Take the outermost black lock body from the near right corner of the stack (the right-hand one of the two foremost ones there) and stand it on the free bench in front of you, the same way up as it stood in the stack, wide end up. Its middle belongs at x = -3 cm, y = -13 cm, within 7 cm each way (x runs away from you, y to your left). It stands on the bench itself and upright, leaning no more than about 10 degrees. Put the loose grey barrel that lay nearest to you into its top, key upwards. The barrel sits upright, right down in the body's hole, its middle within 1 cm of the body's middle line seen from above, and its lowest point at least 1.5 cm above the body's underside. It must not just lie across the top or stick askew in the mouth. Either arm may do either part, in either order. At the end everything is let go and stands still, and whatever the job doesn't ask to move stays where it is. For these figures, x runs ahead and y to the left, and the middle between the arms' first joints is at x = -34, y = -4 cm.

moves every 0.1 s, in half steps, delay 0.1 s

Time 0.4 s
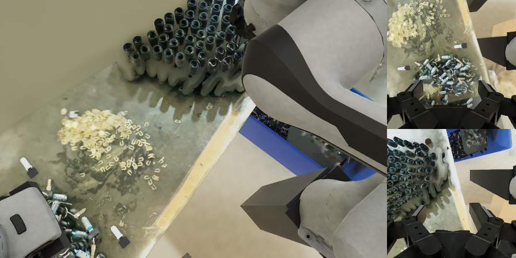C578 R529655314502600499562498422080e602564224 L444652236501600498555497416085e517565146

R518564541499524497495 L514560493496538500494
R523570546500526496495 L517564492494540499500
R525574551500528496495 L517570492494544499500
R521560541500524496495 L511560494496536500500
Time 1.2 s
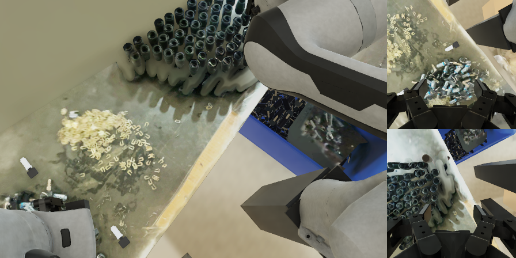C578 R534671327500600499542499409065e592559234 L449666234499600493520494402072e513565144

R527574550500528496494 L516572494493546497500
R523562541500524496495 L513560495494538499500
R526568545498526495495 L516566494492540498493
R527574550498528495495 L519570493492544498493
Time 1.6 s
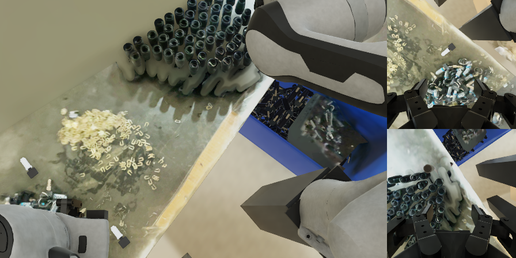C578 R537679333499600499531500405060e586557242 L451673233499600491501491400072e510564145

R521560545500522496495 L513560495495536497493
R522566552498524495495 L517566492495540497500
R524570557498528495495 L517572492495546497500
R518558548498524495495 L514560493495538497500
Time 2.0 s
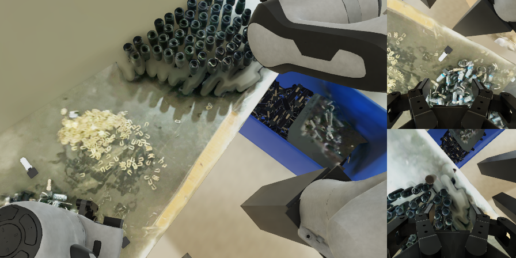C578 R541687338499600500519500402052e582557251 L453680233497599490483489402065e507562148

R520566553498524495495 L519566491493540497494
R521572558499528497495 L519570491492544498494
R518560548499524497500 L516560494494536499494
R520568551498526499495 L519566491493540497500
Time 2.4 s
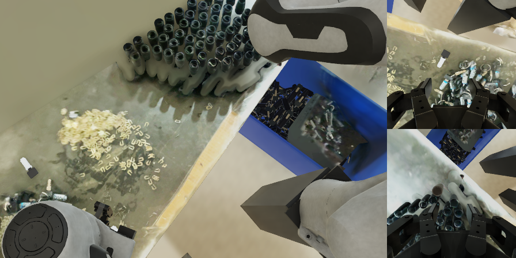C578 R544694345500600501508501400045e577557261 L455688232495599488464487408059e504561151

R519574555498530499495 L522572490493544497500
R512562545498524499495 L517560492493538497500
R507548532496518498500 L520568490493540497493
R500532520496510498500 L522574490493546497493
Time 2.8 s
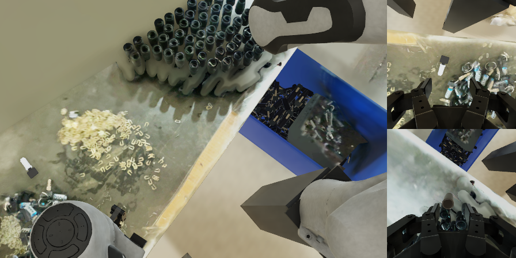C578 R547702351500600501497501400040e573559270 L458695231493599487448485416059e500559156

R495518511497508501500 L524582491497546492491
R495510506499506502500 L525584489499538488500
R496508505 L525580489500530485500
R497510503 L520566490500520487500
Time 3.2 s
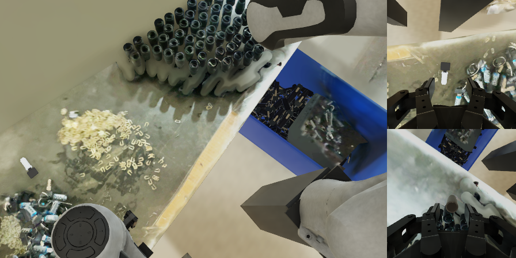C578 R547703353500600500495500400040e572560273 L460704231493599488431486429050e491557162

R497510503 L515554491501512487500
R497508503 L509544495502506490500
R497508501 L503538497503504493500
R497504501 L500534496503504493500
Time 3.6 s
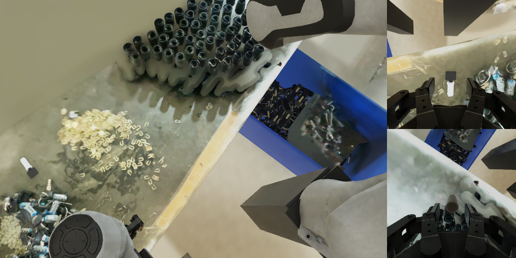C578 R547704353500600500494500400040e571561274 L462711230500600490426493433050e479558167

L498532495503504493500
L496532494503506493500
L496532494503506495500
L494526493
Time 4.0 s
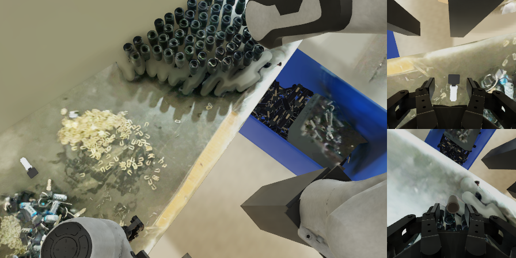C578 R547705353500600500493500400040e571561275 L463714230506600494426500432050e474559169

L492518494
L489512495498506504500
L488510497497504505500
L488508497497504505500
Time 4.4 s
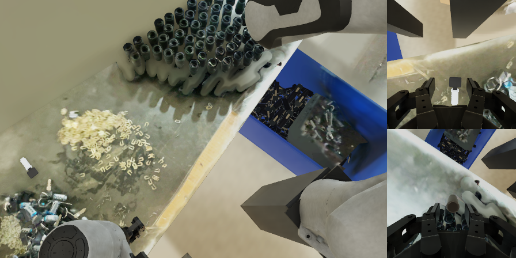C578 R547705353500600500493500400040e571561275 L464716230508600495426502433050e472559171

L489510495497504505500
L489508495498504504500
L491506496
L495504497
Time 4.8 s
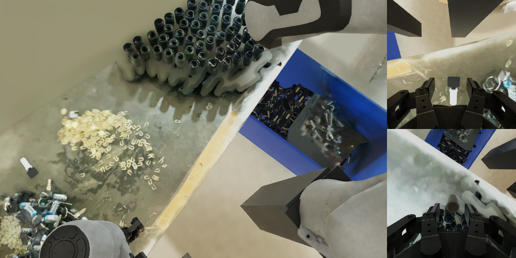C578 R547705353500600500493500400040e571561275 L463716230506600494425501433050e473559173

hold
hold
hold
hold
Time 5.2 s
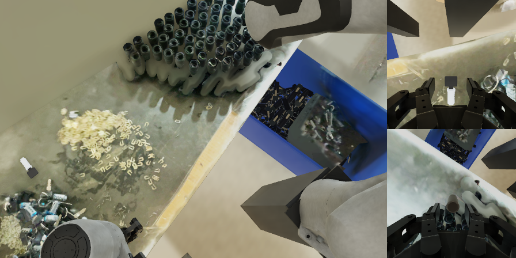C578 R547705353500600500493500400040e571561275 L462717229505600493425500434050e473559175

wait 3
L504498502
L504498502
L504498502
R501512498 L503502499
R503524497 L503506497504500502500
R503524497 L504506495
R503534499 L508508497
R502538501 L510508502
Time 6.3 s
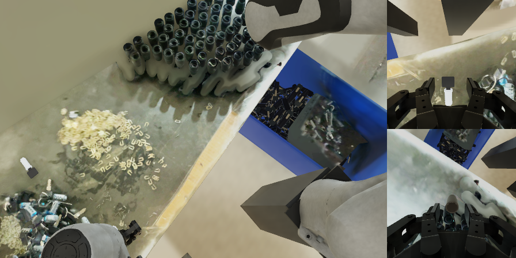C578 R547705353500600500492500400040e571561275 L461718228504600495423500436050e471559175

R501542503 L512508503
R503538503 L508506502
R503538503 L505508498497494501500
R502536505 L502508496497494501500
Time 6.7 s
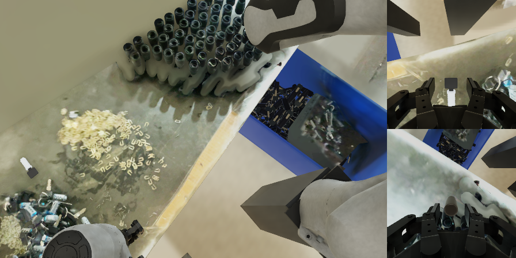C578 R547708352500600500492500400040e570562277 L462718229505600496423502436050e470560176

R502536505 L500510496497494503500
R502534505 L500510496497494503500
R502534505 L498508495497494503500
R502528505 L496506494496494505500
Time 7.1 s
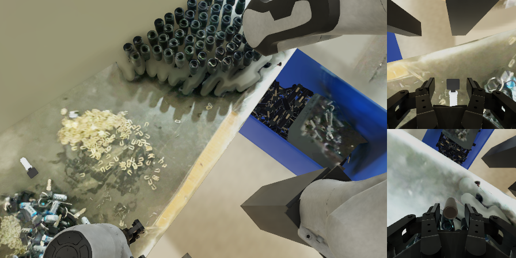C578 R547711352500600500491500400040e569563279 L463719230506600496423503436050e469560177

R502524505 L494506493496494505500
R503520508 L494504495496494505500
R503518508 L495504496497494503500
R503518508 L497504497
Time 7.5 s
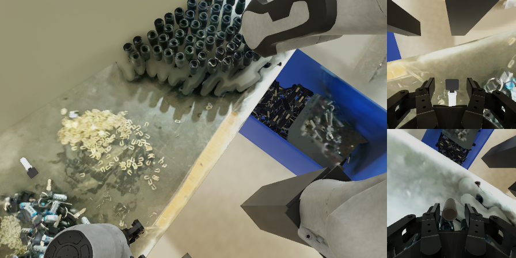C578 R547712352500600500491500400040e568563280 L463719229506600496424502435050e470560178

R503518508
R501514507
R499508506
R499502506
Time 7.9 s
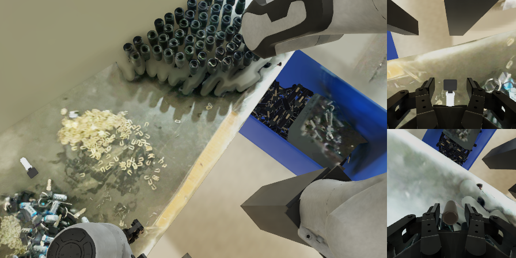C578 R547714352500600500493500400040e568564281 L462720229504600495425499434050e472560181

R498496504
R499494502
R500496500 L504498502
R499496497 L504498502
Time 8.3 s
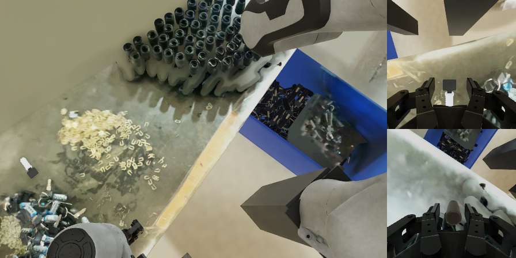C578 R547714353500600500493500400040e567565282 L462720229504600494425499434050e472560181

R500496496 L504498502
R500496496 L504498502
R502496496 L504498502
R502496496 L504498502
R502496496 L504498502
R502496496500500500460 L504498502501500498460
R502496496498500499460 L505498503501500498460
R502496496498500499461 L505498503501500498460
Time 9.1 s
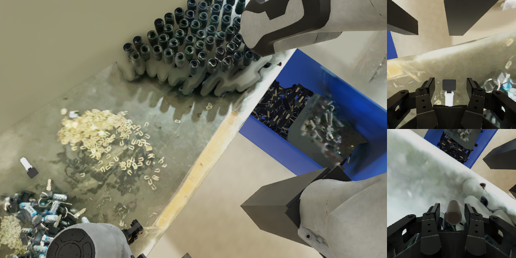C578 R547714353500600500493500400032e567565282 L462720229504600494425499434042e472560181

R502496496500500500476 L506498501501500498465
R501498498500500500478 L504500500501500498479
R501496498500500500478 L503500497500500500480
R501496498500500500478 L503500497498502499480
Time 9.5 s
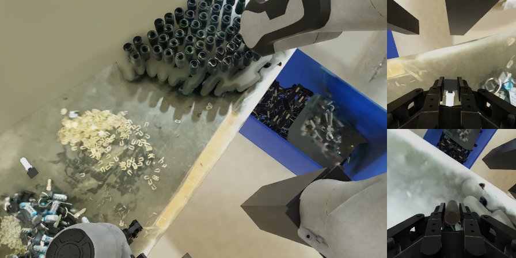C578 R547714353500600500493500400022e567564282 L462720229504600495425500433020e472560180

L502502496
L502502496
hold
hold
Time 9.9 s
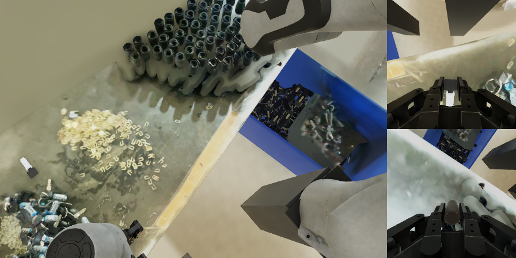C578 R547714353500600500493500400022e567564282 L462720229505600495425500434020e471560179

R501488498 L500488500
R501476498 L501476503
R501448498 L493458515494498495490
R503420499 L485446528491496491490
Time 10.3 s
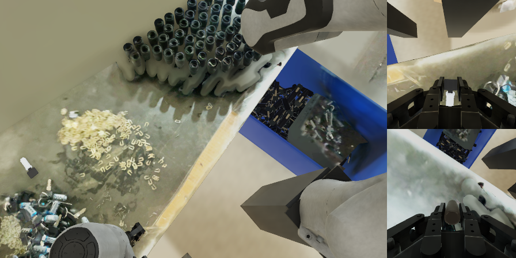C578 R547712353500600499493499400022e568563280 L463719227504600492424498435020e470560176

R504416500 L481446535492496490490
R504424500 L485452537495496491490e457524425
R504444500 L494464528495498491490e469518453
R505464498 L499474517494500493490
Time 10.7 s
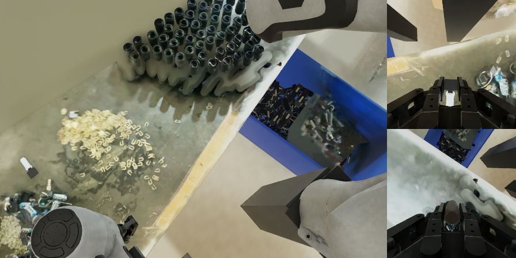C578 R546701353498600499494499400022e572560272 L461713230507599487425497434020e464563163

R506480496 L500482513494500493490
R508486497 L500486513495500496490
R507488499 L498486514495502496490
R506486501 L498486514495502496490
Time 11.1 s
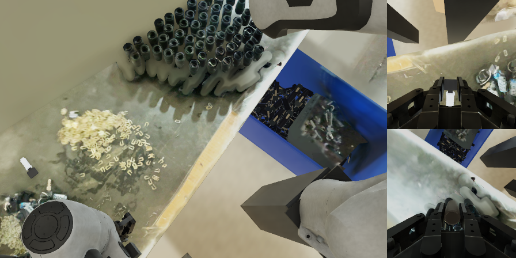C578 R546696353498600499494499400022e574559268 L461711231509598485425497433020e461565159

R506482501 L498484514495502496490
R506486501 L500486515
R507490503 L500488513e492504498
R507496503 L501490512e493504501
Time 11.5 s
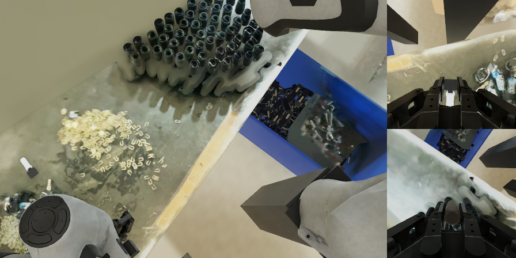C578 R546694353498600499494499400022e575558266 L460710231510598484426496433020e461565159

R507500503 L501490512
R507502503 L501492512
R505502503 L500494509
R504502502 L499496506
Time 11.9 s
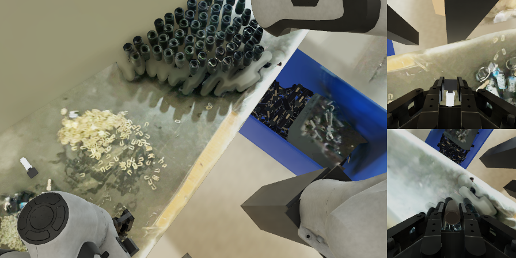C578 R547694353499600499494499400022e576558266 L460709232511598484425497434020e460565158

hold
hold
hold
hold
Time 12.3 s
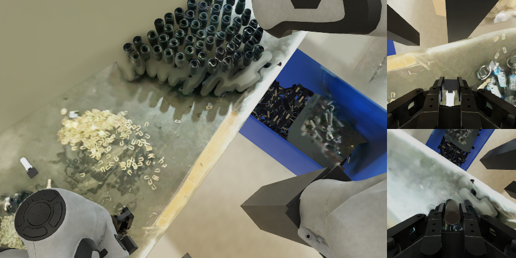C578 R547694353500600500493500400022e576558266 L460708233511598483425498434020e460565158

hold
hold
hold
hold
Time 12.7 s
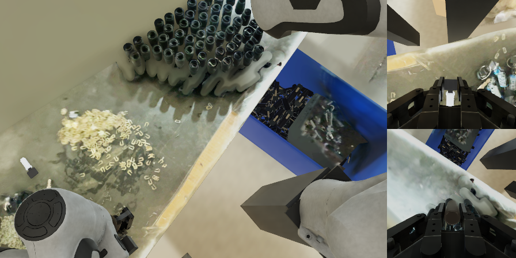C578 R547694353500600500493500400022e576558266 L460708233511598483425498434020e460565159

Le524486520
Le545474536
L496502498e569464552
L488508492499500506490e587458569
L486516487497500507490e596458582
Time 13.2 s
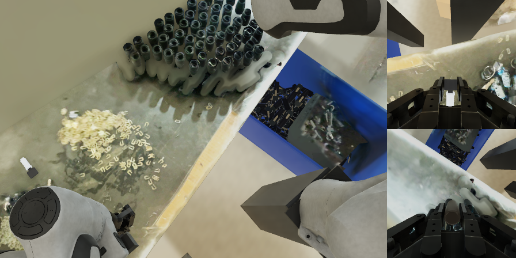C578 R547694353500600500493500400022e576558266 L462706235515598485425501434020e464563160

L491520482495500506490e598462587
L493518486496502505490e592472582
L496510494
L498500504
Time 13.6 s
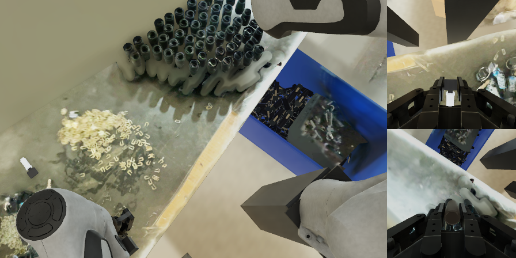C578 R547694353500600500493500400022e576558266 L460709232511598482425496434020e477558171

L500490513505498498490
L507482519509496495490
L507480519506498496490
L507482514506498496490
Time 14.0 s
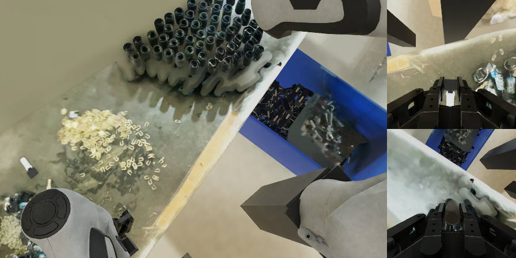C578 R547694353500600500493500400022e576558266 L459711231510598481425495434020e480558176

L506484511
L505488504
L503494497
L505498494
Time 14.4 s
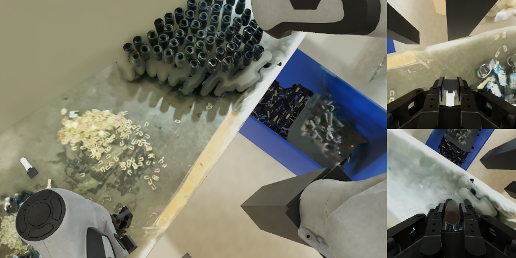C578 R547694353500600500493500400022e576558266 L460709234511598484425498434020e480557174

L503502493
L503504495
L502504496
L502504496
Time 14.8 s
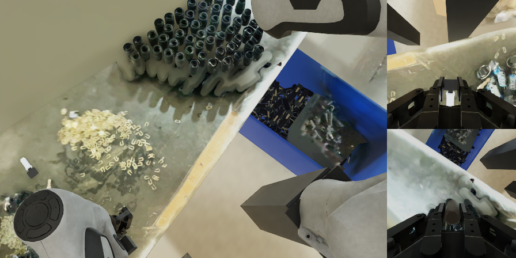C578 R547694353500600500493500400022e576558266 L460708233512598484425498434020e480558172

L502504496
L501504498
L501504498
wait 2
R486502478500484500490 L508498510500492491490
R472502456500468500490 L515494520498484481490
R458500434500454500490 L520490529497478474490
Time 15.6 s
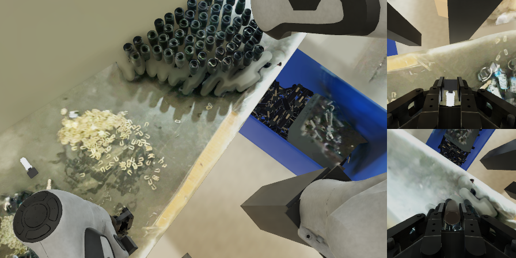C578 R547694352500600500496500400022e575558266 L462708233515598484427500432020e480558173

R451494420500446500490 L516486536496474472490
R450486413502444501490 L509486542496474472490
R453480412503442503490 L505488542494474471490
R456476409503442503490 L502492538491474472490
